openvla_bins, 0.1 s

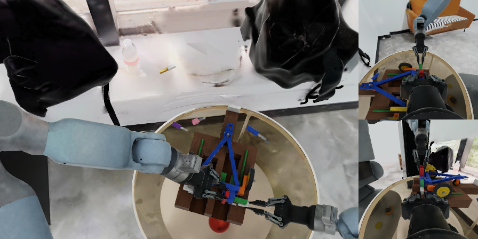R 208 258 1080, -90 -8 43, 26 -88 38, 13. L 136 216 1036, 69 45 57, -27 88 -38, 19. Camera 1232, 0 -40 -92

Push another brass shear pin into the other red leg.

127 128 128 128 128 128 0 128 128 128 128 128 128 37
